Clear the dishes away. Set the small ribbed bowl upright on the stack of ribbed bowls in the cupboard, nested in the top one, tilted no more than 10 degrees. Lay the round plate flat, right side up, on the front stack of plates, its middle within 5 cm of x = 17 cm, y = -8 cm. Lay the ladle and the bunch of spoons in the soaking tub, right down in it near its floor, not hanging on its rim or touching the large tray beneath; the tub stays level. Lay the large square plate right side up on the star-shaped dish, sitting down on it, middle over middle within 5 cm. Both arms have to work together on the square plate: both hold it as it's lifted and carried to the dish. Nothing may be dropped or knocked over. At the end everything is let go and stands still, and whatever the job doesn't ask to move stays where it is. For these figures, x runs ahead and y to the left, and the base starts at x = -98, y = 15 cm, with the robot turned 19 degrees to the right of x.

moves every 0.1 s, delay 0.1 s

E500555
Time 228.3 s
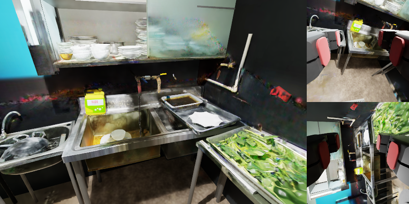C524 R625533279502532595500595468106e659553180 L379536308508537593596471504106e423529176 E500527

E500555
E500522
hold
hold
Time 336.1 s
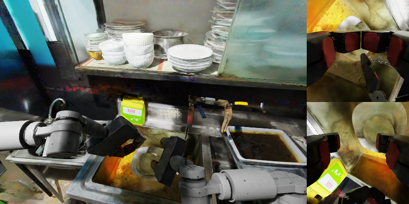C535 R509673372484574565457554427106e594604296 L477660371530585544582454534001e378574307 E500535

R500496500e498504497 L501490500
R500496500e498504496 L502490500
R500496499 L501490501
R500497499 L501491500
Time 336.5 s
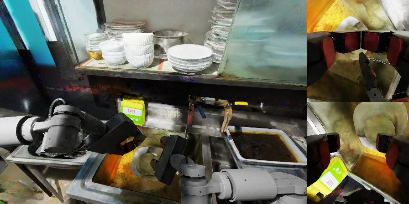C535 R510671372484574565457554428106e594605296 L478656371530585544582454534001e379571308 E500535

R500497500 L501492500
R500497500 L501493500
R500498500 L501494501
R500498500 L500495501
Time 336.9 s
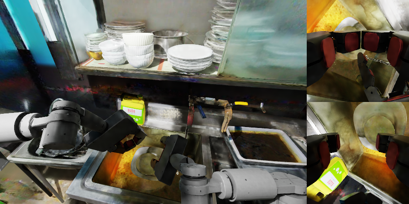C535 R509671372484574565457554427106e593605296 L478653372530585544582454534001e380569308 E500535

R501498500 L500495500
R500498500 L501495500
R500498500 L501496500
L500496500
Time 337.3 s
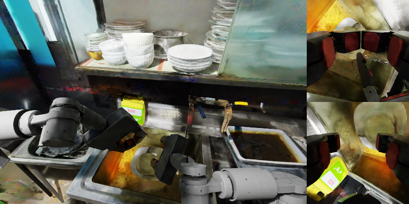C535 R509670372484574565457554427106e593605296 L479651372530585544582454534001e380568308 E500535

Re499504497 L500496500
R500499500e498504497 L500497500
R500499500 L500497500
R501498500 L500497500
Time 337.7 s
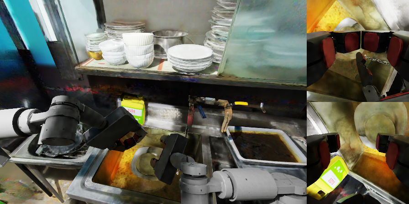C535 R509669372484574565457554427106e593605295 L479650372530585544582454534001e380567308 E500535

L500498500
L500498500
R500499500 L500497500
L500497500
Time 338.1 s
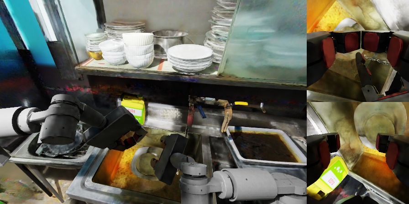C535 R509669372484574565457554427106e593605295 L479649372530585544582454534001e381567309 E500535

R500499500 L500497500
R500498500 L500498500
L500498501
L500498500
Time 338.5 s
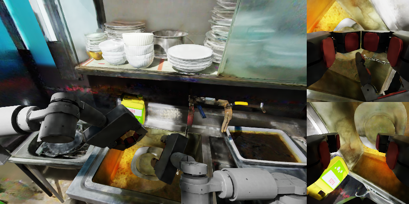C535 R510669372484574565457554427106e593605295 L479648372530585544582454534001e381566309 E500535

hold
hold
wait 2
R500503504501501500500 L500506501500500500514
R501507507501502500500 L500512502500500500513
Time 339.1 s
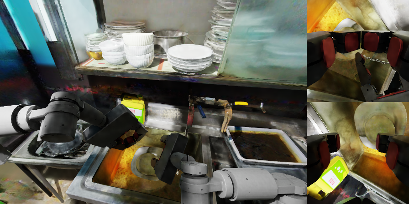C535 R510668372484574565457554428106e593605295 L479647372530585544582454534001e381566309 E500535

R502508508501503499500 L500513502500500500512
R502509507 L500513503500500500509
R501509507501502500500 L500513503500500500512
R501508508501503500500 L500513503
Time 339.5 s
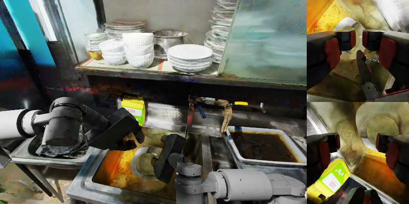C535 R510672375487573567456556430106e591605295 L480653372530585543582454534021e381569308 E500535

R501508508501503500500 L501512503500501500524
R501509508501502500500 L500513503500500500523
R502509507501502499500 L500513502
R502508507501502499500 L501513502500500500522
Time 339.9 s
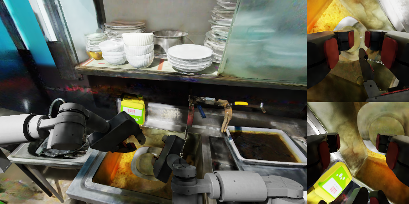C535 R511675379490573568453557432106e589606294 L480658374530585543582454533040e381572308 E500535

R501508508501503500500 L501514503500500499511
R501509508 L500513503
R501509507501502500500 L500513502500500500523
R502509508502503499500 L500514502500500500513
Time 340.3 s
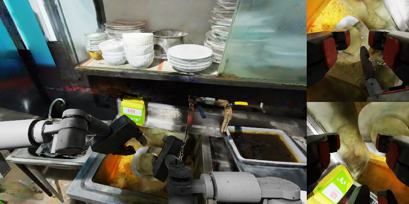C535 R512679382493572569451558435106e587606293 L480664375530585543582453534066e381575307 E500535

R501508507 L500513502
R500508507501502500500e495495502 L500513503500500500519
R501509508501503500500e494495502 L501514503500501500511
R502508508 L501513502
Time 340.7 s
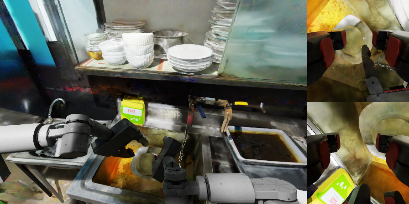C535 R513683385496571571449559438106e585606292 L480669376531585543582453534075e381578307 E500535

R501508507501502500500 L500513502500500500523
R502509508501503499500 L500513503500500500511
R500508508 L500513503500500500505
R500508507501502500500 L501513503500500500517
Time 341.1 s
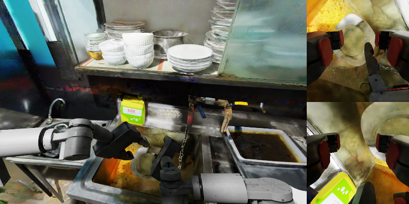C535 R514686389499569572448561441106e581606292 L480674377531585543582453533095e381581306 E500535

R502509508501503500500 L500514502500500500511
R501509507 L500513502
R501510505 L500507501
R502512503
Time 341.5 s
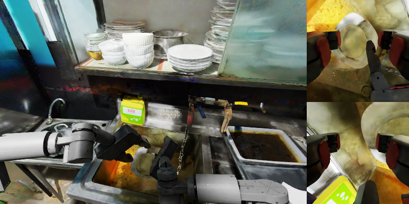C535 R514690392501569573446562442106e578606291 L480680378531585543582453534106e382583305 E500535

R503514502e498498501
R502514502e497497501
R502514503
R503513503
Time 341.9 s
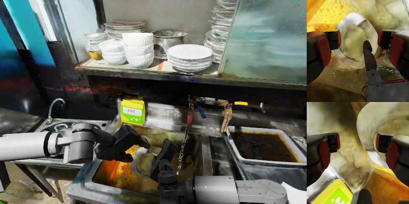C535 R515696392501569573446561442106e577606290 L480680378531585543582453534106e382583305 E500535

R502509502
R501509500
R500510500
R499511500e493498498
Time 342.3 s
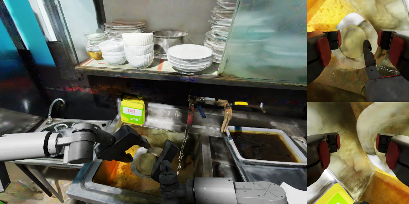C535 R516700393501569573446562443106e577606289 L480680378531585543582453534106e382583305 E500535

R499508500e494497500
R498505498
R496504496
R495505496
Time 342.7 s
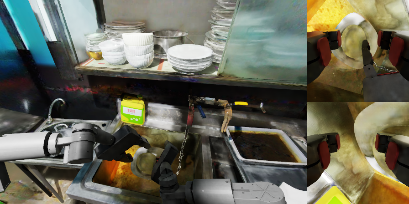C535 R516703393501569573446562443106e576606289 L480680378531585543582453534106e382583305 E500535

R496504497
R496502499500499501500
R495502500500498502500
R496502501e505495507
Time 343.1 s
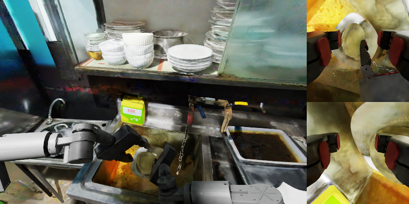C535 R513704392500568573446561442106e575607288 L480680378531585543582453534106e382583305 E500535

R498502501499498501500e505494508
R497502500
R497501501499498501500
R497501501
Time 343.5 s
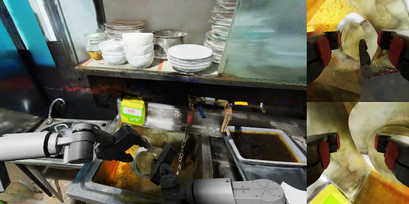C535 R511704392496569572447560440105e577605290 L480680378531585543582453534106e382583305 E500535

R498501501499499501500
R498501500
R498501500499499501500
R497501500
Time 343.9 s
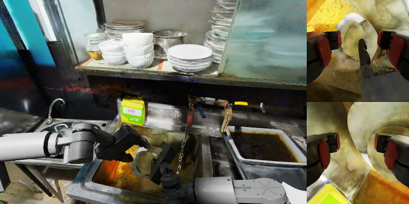C535 R510704393495570571447559439105e578605291 L480680378531585543582453534106e382583305 E500535

R498501500500499501500
R497501500
R497500500
R497500499
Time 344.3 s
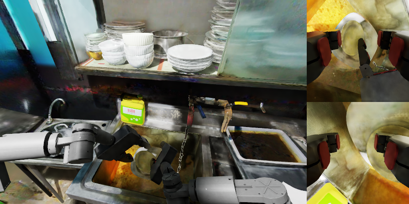C535 R509705393493570571448558438105e578605291 L480680378531585543582453534106e382583305 E500535

R498501499
R498501499
R497501499
R497501499
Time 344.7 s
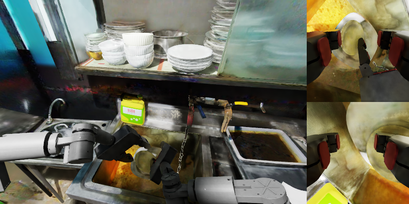C535 R509705393493570571447558438105e577605291 L480680378531585543582453534106e382583305 E500535

R498500499
hold
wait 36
L500506500500500499500
L499512500500500498500
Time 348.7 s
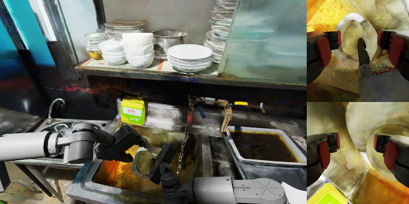C535 R509705393493570571447558438104e577605291 L480680378531585543582453533106e382584305 E500535

L498515500501500497500
L497514500501500497500
L498509499
L499509500500500498500
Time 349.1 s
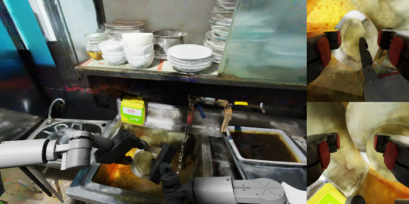C535 R509705393493570571447558438104e577605291 L479686378534583544580450533106e378589302 E500535

L499511500501500497500
L498512499501499497500
L498511500
L499510500500500498500
